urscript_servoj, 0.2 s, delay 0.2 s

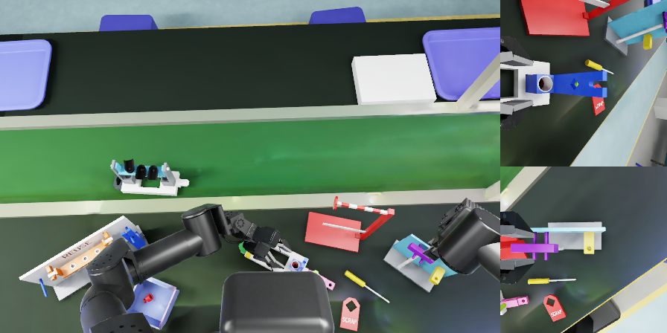R joints -70 -93 82 -131 148 -73 -56, 270 -433 221, -10 8 -99, -79 60 13, 27. L joints -35 32 -75 -90 10 6 -54, 274 -54 65, -35 -70 -62, -90 44 0, 44. Camera 76 23 1252, 38 2 -92, 1 -100 -2
servoj([-1.2206, -1.6188, 1.4276, -2.2893, 2.5843, -1.2734, -0.9725]) # right
rq_move(190) # right
servoj([-0.6125, 0.5518, -1.3175, -1.5740, 0.1793, 0.0974, -0.9339]) # left
rq_move(150) # left

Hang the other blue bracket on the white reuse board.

rq_move(189) # right
servoj([-0.5960, 0.4924, -1.3406, -1.5208, 0.1529, 0.0929, -0.9063]) # left
rq_move(149) # left
